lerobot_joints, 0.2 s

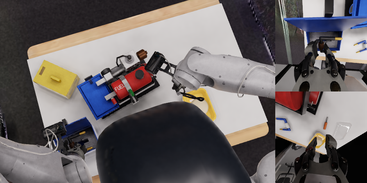R joints -27 -38 8 -109 -29 19 74, 354 -195 134, 11 2 -99, 66 -75 6, 28. L joints -13 -66 69 -130 -87 26 56, 245 214 113, 41 5 -91, 12 -99 0, 17. Camera 140 21 1270, 19 -6 -98, -29 -96 0
{"right_j1.pos": -26.9, "right_j2.pos": -38.4, "right_j3.pos": 7.6, "right_j4.pos": -108.7, "right_j5.pos": -28.9, "right_j6.pos": 19.0, "right_j7.pos": 74.2, "right_grip.pos": 23, "left_j1.pos": -13.2, "left_j2.pos": -65.9, "left_j3.pos": 69.5, "left_j4.pos": -129.9, "left_j5.pos": -87.2, "left_j6.pos": 26.1, "left_j7.pos": 56.2, "left_grip.pos": 14}

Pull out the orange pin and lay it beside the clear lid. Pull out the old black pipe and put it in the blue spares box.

{"right_j1.pos": -22.9, "right_j2.pos": -38.3, "right_j3.pos": 2.5, "right_j4.pos": -113.2, "right_j5.pos": -31.8, "right_j6.pos": 17.8, "right_j7.pos": 72.5, "right_grip.pos": 23, "left_j1.pos": -13.2, "left_j2.pos": -65.9, "left_j3.pos": 69.5, "left_j4.pos": -129.9, "left_j5.pos": -87.2, "left_j6.pos": 26.1, "left_j7.pos": 56.2, "left_grip.pos": 0}
